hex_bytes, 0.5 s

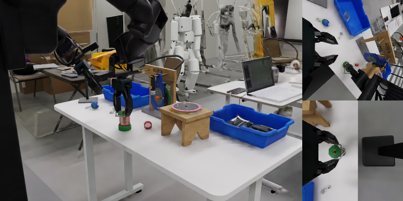R -130 459 1296, 1 100 -1, -66 1 75, 66. L -251 383 1420, 55 83 7, 12 0 -99, 46. Camera 540, 0 30 96, 100 1 0

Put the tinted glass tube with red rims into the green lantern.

7ED8197FC7F6816C6EC438008008008008008008F2
